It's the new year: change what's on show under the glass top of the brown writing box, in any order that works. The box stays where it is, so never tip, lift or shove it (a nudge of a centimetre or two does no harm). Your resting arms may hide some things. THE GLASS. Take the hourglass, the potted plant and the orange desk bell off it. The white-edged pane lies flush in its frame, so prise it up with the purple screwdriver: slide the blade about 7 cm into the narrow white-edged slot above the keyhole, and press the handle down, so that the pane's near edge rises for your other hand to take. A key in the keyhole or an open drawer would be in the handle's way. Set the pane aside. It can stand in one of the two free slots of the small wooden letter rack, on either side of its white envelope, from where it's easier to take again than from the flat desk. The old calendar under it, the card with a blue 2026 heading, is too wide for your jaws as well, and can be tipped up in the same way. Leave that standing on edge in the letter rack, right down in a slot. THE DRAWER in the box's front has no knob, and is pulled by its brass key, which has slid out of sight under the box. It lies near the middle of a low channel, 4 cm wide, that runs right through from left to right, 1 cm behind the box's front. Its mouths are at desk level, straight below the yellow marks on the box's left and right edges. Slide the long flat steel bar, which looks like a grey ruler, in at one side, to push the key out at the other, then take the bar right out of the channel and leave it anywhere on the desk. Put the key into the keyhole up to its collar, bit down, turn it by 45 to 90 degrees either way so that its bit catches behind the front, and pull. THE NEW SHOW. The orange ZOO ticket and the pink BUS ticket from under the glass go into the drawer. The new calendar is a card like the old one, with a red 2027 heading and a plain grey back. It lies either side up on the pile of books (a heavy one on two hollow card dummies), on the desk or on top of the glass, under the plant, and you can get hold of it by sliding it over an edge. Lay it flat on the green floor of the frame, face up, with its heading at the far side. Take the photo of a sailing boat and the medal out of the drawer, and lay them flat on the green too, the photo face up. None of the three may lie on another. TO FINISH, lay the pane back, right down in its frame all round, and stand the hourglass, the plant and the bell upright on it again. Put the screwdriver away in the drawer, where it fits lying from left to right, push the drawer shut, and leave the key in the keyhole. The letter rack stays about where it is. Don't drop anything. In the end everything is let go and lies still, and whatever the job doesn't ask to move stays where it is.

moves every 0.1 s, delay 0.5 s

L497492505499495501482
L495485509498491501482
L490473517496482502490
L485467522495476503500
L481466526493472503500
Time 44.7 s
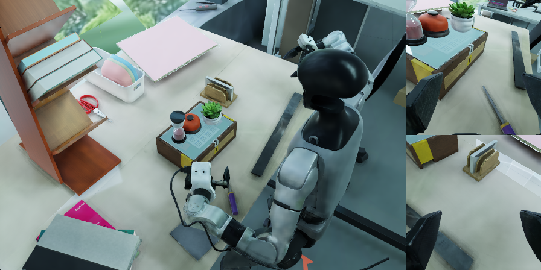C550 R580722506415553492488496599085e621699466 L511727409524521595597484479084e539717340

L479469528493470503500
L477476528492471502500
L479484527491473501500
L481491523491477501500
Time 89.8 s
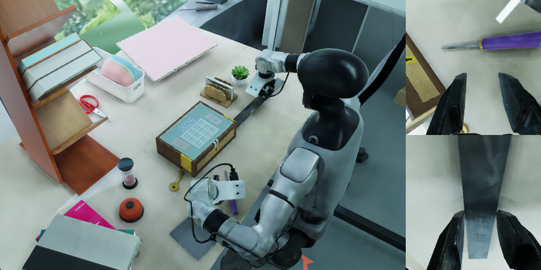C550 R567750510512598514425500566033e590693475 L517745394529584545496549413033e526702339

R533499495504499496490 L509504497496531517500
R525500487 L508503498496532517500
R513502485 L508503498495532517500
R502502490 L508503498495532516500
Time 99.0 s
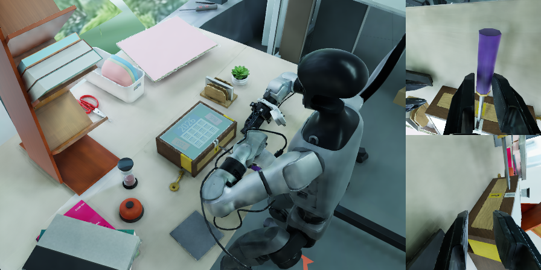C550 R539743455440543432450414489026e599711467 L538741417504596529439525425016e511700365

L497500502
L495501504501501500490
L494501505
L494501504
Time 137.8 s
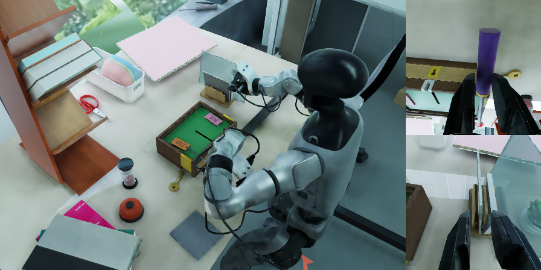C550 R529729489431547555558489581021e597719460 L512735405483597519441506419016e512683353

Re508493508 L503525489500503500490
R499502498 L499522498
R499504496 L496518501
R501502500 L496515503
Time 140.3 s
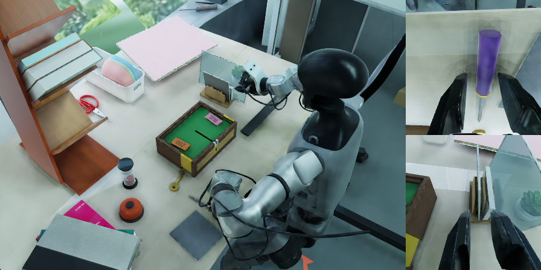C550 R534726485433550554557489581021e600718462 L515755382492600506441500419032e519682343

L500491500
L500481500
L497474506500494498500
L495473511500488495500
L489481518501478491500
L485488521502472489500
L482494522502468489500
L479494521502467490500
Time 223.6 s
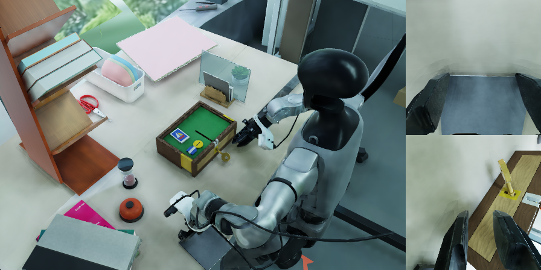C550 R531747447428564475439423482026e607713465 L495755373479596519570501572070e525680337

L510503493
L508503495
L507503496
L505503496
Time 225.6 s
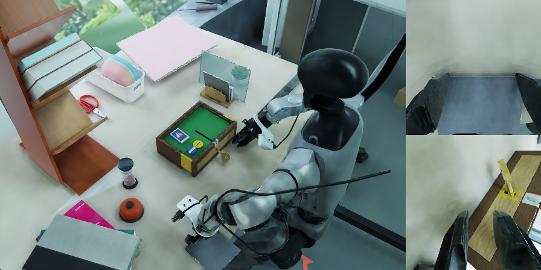C550 R531747447428564475439423482026e607713465 L500755370481596520571500570070e525671341

L475485536519482511500e507523478
L490500523511484503500
L498506502506484503500
L506511495502485497500
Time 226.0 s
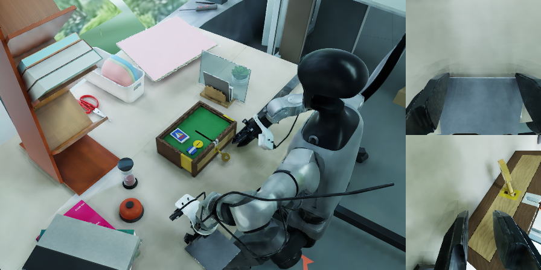C550 R531747447428564475439423482026e607713465 L499753369481597517571502570070e525671341

L505508500509483501500
L507511495504487498500
L510514493501492496500
L504506498499497497500
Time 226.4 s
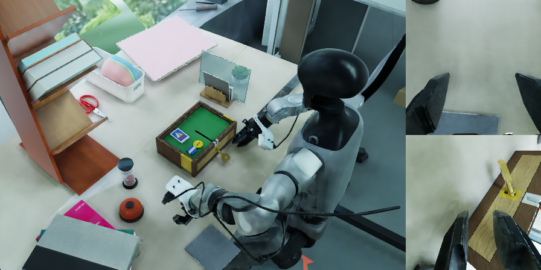C550 R531747447428564475439423482026e607713465 L489744383464587533561495579070e526672339

L502503500
hold
hold
L499499502
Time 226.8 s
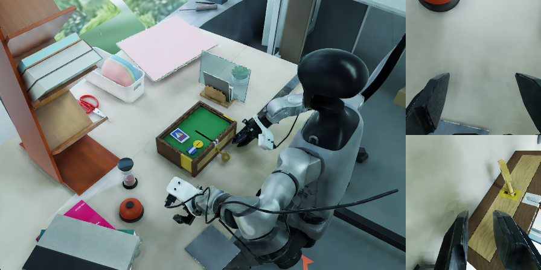C550 R531747447428564475439423482026e607713465 L488744384455582535550490586070e526673338

L498498503
L498498503
L499498502
L498497503
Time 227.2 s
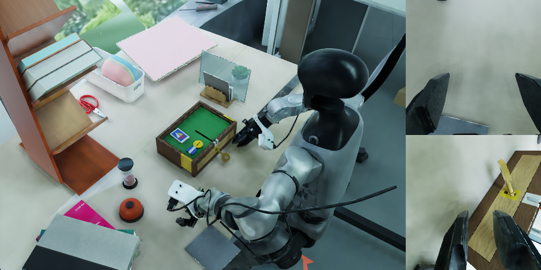C550 R531747447428564475439423482026e607713465 L489746383456584534547490587070e526674338

L498498502
hold
hold
hold
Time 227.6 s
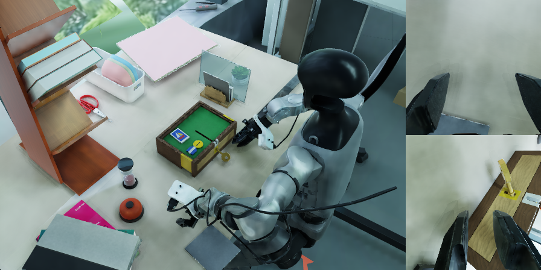C550 R531747447428564475439423482026e607713465 L489746383457584533547490588070e526674338

hold
L499495507508492504500
L499490512516485509500
L499489512515487508500
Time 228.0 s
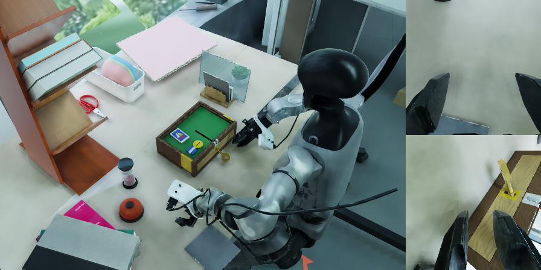C550 R531747447428564475439423482026e607713465 L489746383456583533547490587070e526674338

L496489509509493506500
L496493504504498503500
L499498501
hold
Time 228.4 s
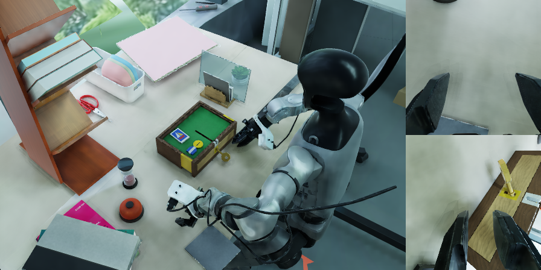C550 R531747447428564475439423482026e607713465 L489745384451580535541486590070e526674338

hold
hold
L507495499509494503500
L514490497518488506500
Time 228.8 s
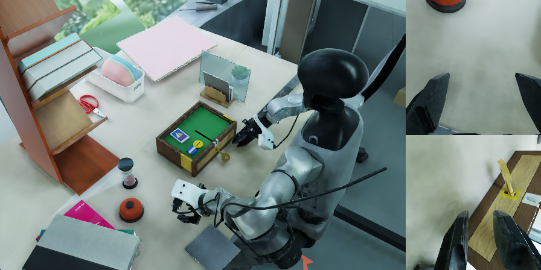C550 R531747447428564475439423482026e607713465 L488743386445575538537481591070e526674338

L524483493527485511500
L527476491531486516500
L534471484535487517500
L535466478538487518500
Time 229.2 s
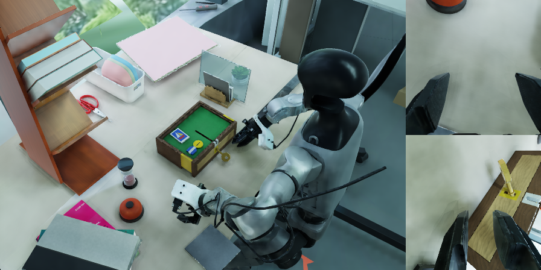C550 R531747447428564475439423482026e607713465 L489743386445574538535479592070e525675339

L534465471539487519500
L529464476540490522500
L528474467536488520500
L535489464532490512500
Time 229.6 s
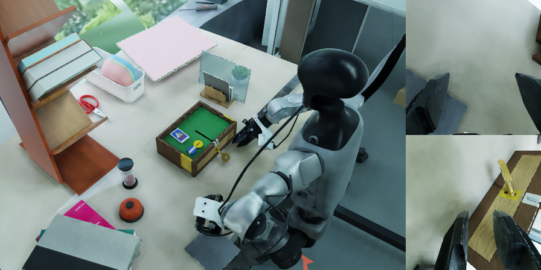C550 R531747447428564475439423482026e607713465 L501744380436562544523460589070e525680339

L535500461531490506500
L526505470531494505500
L523516475531493498500
L520523478530490494500
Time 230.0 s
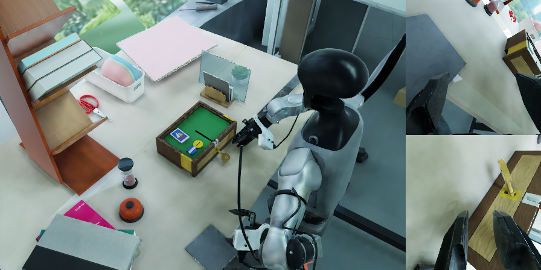C550 R531747447428564475439423482026e607713465 L519738368421533552514428568070e546692327

L509526488527488492500
L501527494524487492500
L497523499518489493500
L497520500514490493500
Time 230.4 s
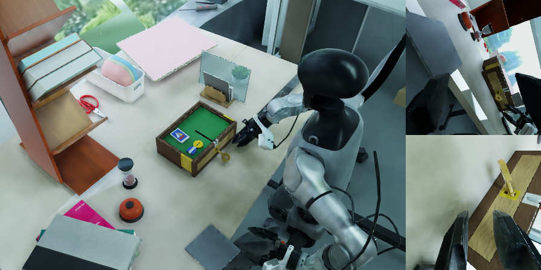C550 R531747447428564475439423482026e607713465 L530737356411506546514409539070e580692329

L500512499508495494500
L503506498504498496500
L504503498501500497500
L504502499
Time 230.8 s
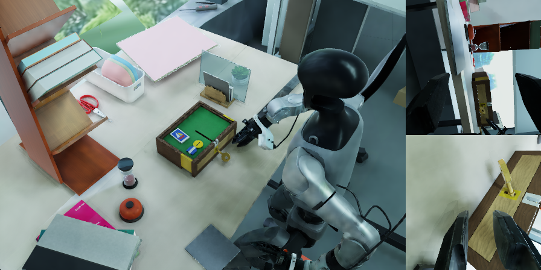C550 R531747447428564475439423482026e607713465 L531745352406497533507401509070e588702338

L504502499
L504502499
L504501499
L503501499
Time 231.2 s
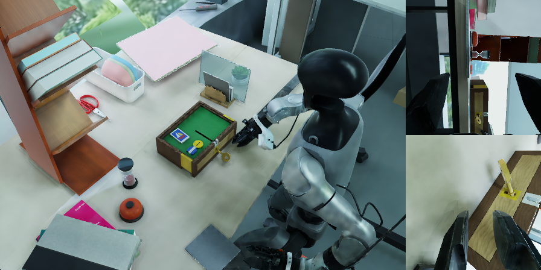C550 R531747447428564475439423482026e607713465 L529749352404497527503400500070e589707341

L502501500
hold
hold
hold
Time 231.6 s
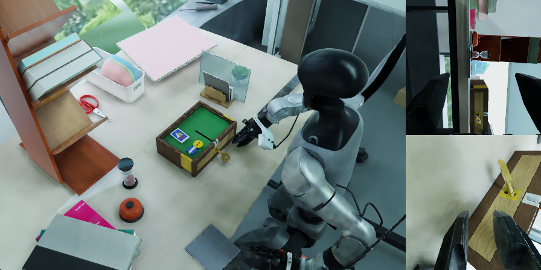C550 R531747447428564475439423482026e607713465 L529749352404498526502400499070e589706341

hold
L494505501499500500460
L487511503499500500460
L482511504499500500466
L480507503499499500485
L481503502499499500494e500511510
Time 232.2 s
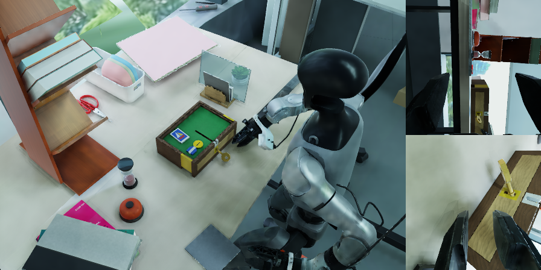C550 R531747447428564475439423482026e607713465 L530750352404499526501400499070e589706341

L480500503e501511512
L481499505
L481498505
L487499504
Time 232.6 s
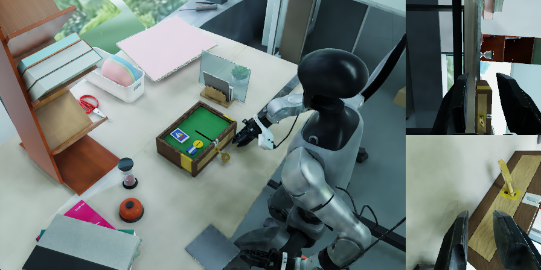C550 R531747447428564475439423482026e607713465 L525753354404500527500400500024e587710342

L493498502e500505505
L496498501e501503505
L497498502
L497498502
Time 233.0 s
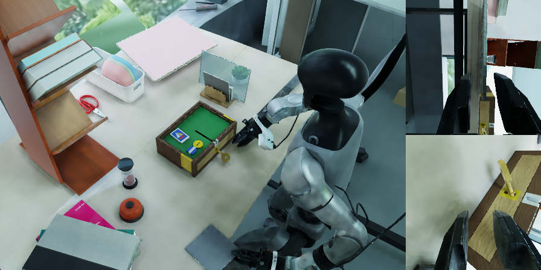C550 R531747447428564475439423482026e607713465 L519753354403500525500400499023e587713345

L498498502
L498499502
hold
hold
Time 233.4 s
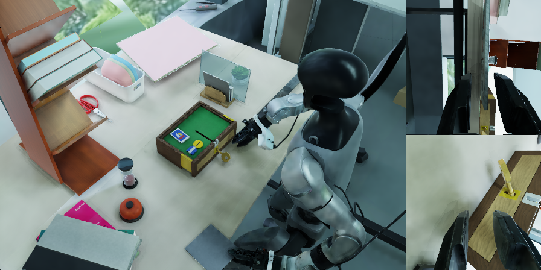C550 R531747447428564475439423482026e607713465 L518754354403500525499400500023e586714346

hold
hold
R504493502494503499500 L500500500500500500478
R508485504487506498500 L500500500500500500478
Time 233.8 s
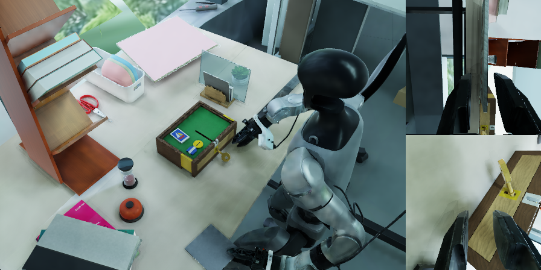C550 R531747447428564475439423482026e607713465 L517753355403499526501400500023e586714346

R511475509478510496500 L500500500500500500491
R511469511473513495500 Le503504509
R507468515470515495500 Le504505511
R503469517469516496500
